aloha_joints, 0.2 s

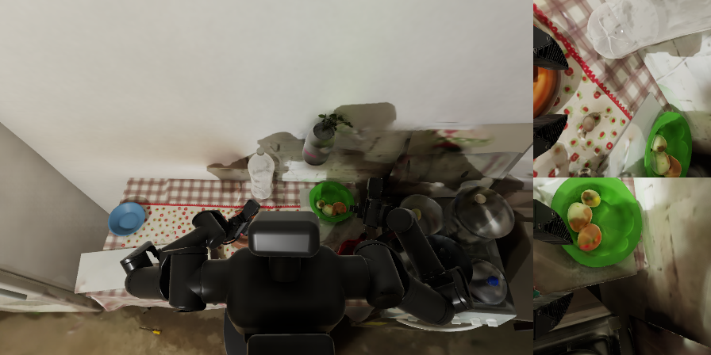R joints 17 -48 -8 -123 -100 53 -62, 361 -357 174, 44 -11 -89, -23 -97 1, 58. L joints -16 47 -55 -115 43 39 12, 370 61 90, 48 -48 -74, -73 -69 -3, 54. Camera -155 39 1399, 49 -1 -87, -2 -100 -1
[-0.287, 0.827, -0.965, -2.014, 0.743, 0.682, 0.212, 0.52, 0.297, -0.845, -0.145, -2.150, -1.744, 0.921, -1.079, 0.55]

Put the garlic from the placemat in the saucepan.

[-0.256, 0.866, -0.927, -2.034, 0.745, 0.661, 0.186, 0.52, 0.229, -0.831, -0.031, -2.144, -1.700, 0.948, -1.058, 0.53]
